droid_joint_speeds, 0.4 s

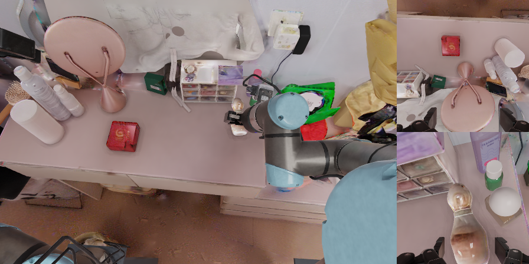R joints 95 -77 139 -175 -80 -166, 458 -88 43, 36 20 -91, -8 -97 -24, 71. L joints 72 -126 112 -102 -83 -15, 371 358 432, 47 -2 -88, 2 100 -1, 88. Camera 74 4 771, 43 5 -90, 6 -100 -3

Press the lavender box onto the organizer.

[-0.37, -0.23, -0.36, 0.62, 0.58, -0.58, 0.18, 0.00, 0.00, 0.00, 0.00, 0.00, 0.00, 0.00]
